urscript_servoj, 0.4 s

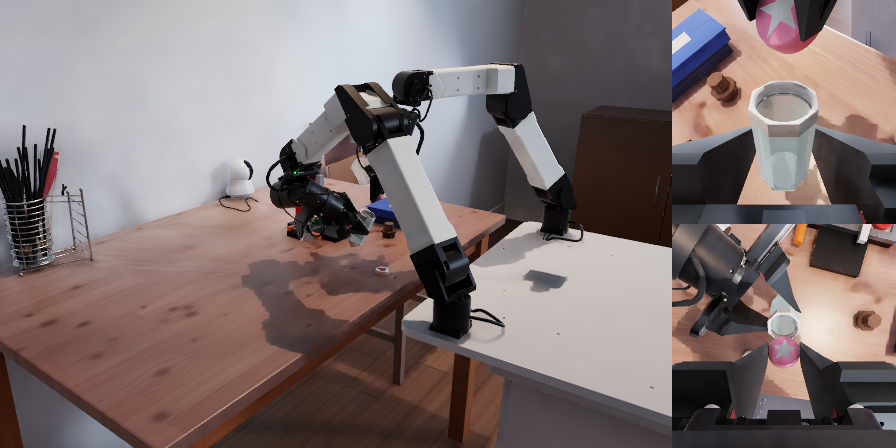R joints 58 129 125 -76 15 48, 284 80 151, 30 4 -95, 15 -99 0, 29. L joints -14 125 90 -71 52 -46, 317 84 73, -36 -73 -58, -74 60 -30, 37. Camera -343 1109 502, 55 -77 -33, -81 -58 1
servoj([1.0135, 2.2443, 2.1750, -1.3253, 0.2531, 0.8393]) # right
rq_move(171) # right
servoj([-0.2468, 2.1873, 1.5793, -1.2468, 0.9143, -0.8107]) # left
rq_move(148) # left

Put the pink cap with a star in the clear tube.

servoj([1.0039, 2.2606, 2.1459, -1.2796, 0.2486, 0.8288]) # right
rq_move(255) # right
rq_move(255) # left
